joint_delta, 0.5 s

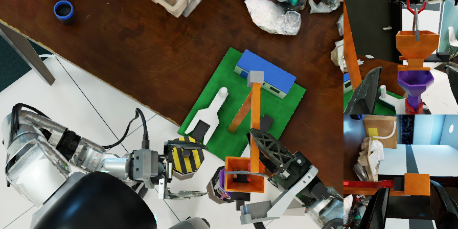R joints -113 -78 119 18 -27 -71 -54, 265 -73 303, 9 100 -1, 1 1 100, 42. L joints -14 42 -69 -24 -12 -27 24, 186 -44 180, 62 -75 23, -77 -63 -1, 76. Camera 82 -61 987, 18 16 -97, 66 -75 0

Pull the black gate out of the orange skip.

R573446454540370531401519 L500497492486503502498501
